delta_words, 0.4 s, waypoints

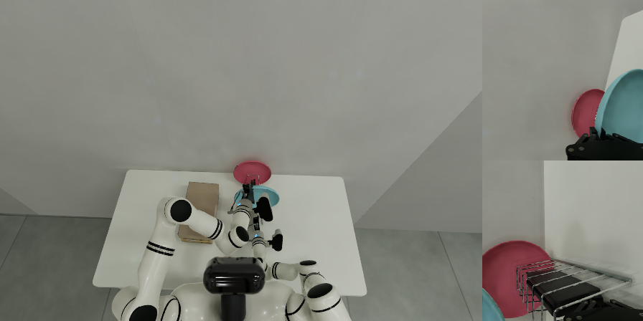R 93 1276 548, -2 47 88, 2 88 -47, 0. L 58 980 545, 19 51 84, 28 79 -55, 4. Camera 1300, 2 82 57, 100 -2 0

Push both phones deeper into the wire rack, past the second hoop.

R left 2 up 1 near 2 tipaway 0 L right 0 close 4
